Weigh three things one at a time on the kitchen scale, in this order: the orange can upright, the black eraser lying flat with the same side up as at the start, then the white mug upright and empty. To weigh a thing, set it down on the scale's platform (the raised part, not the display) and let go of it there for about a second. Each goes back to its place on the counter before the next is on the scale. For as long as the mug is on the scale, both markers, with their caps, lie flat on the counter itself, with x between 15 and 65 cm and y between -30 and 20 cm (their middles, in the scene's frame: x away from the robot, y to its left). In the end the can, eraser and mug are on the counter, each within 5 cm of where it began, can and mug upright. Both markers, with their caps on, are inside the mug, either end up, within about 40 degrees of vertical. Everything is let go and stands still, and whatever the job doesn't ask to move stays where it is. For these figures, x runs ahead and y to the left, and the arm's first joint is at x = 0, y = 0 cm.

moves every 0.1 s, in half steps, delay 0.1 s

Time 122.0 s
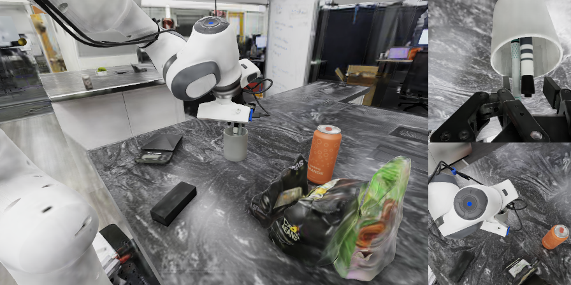C527 R517568416520582554406500535044e427476305

R502446500498500500500
R502428498494500502500
R499414492483500507540
R499408484473502512540
R501416482473504512540
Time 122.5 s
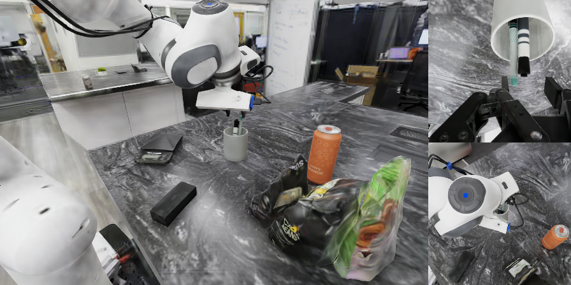C527 R516559416519583553406500533051e425476302

R504428480475506510531
R507458485481506508523
R509480489484506505514
R509496491486506503505
R509502493488506503500
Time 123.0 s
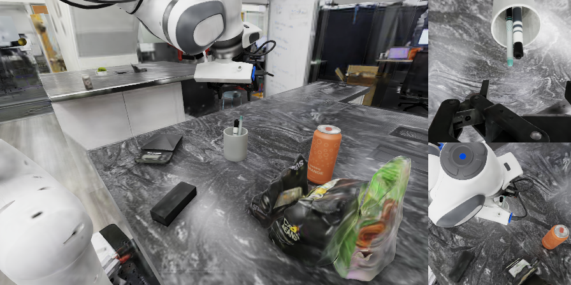C527 R515548414515587546406499533087e422476301

R509502493490506503500
R510502495490506503500
R510502495490506503500
R510502495490506503500
R510502495490506503500
R510502495490506503500
R510500497492506503500
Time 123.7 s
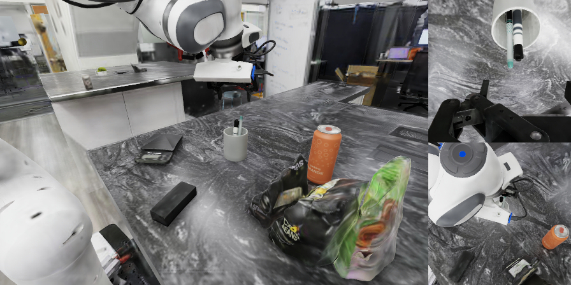C527 R515548413515588544406500534087e422476301

R510500501494504500500
R506500502
R504500502
hold
hold
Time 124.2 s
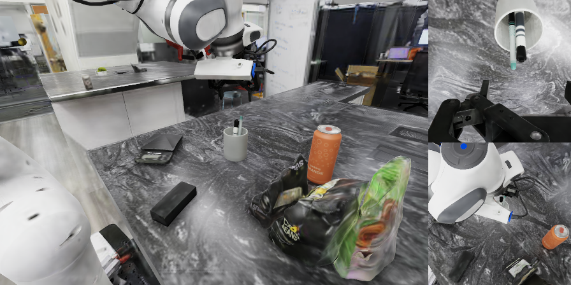C527 R516548413516589542406500535087e422476303

hold
hold
hold
hold
hold
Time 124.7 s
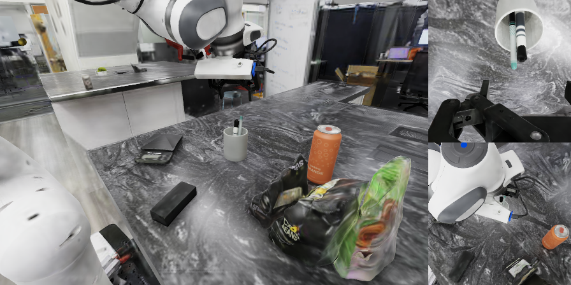C527 R516548413516590542407500536087e422476303

hold
hold
hold
hold
hold
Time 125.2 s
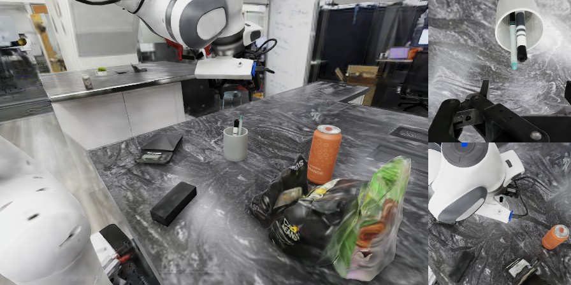C527 R517548413516590541407500536087e422476303

done
